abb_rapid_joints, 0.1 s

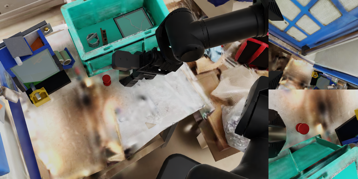R joints 6 -77 11 -125 -76 51 -19, 408 -340 28, 47 9 -88, 46 -87 16, 29. L joints 136 39 -171 -117 -164 69 47, 265 227 540, 56 -11 -82, -18 -98 1, 108. Camera 178 19 1032, 16 -31 -94, -88 -47 0
T_ROB_R: MoveAbsJ [6.5,-77.1,11.4,-125.2,-76.4,50.8,-19.0], vmax, fine, tool0;
T_ROB_R: g_MoveTo 29.0;
T_ROB_L: MoveAbsJ [135.5,38.7,-170.6,-117.5,-164.1,68.9,46.6], vmax, fine, tool0;
T_ROB_L: g_MoveTo 107.8;

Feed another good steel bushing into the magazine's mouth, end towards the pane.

T_ROB_R: MoveAbsJ [4.3,-79.6,6.7,-128.6,-91.4,54.9,-29.9], vmax, fine, tool0;
T_ROB_R: g_MoveTo 0.0;
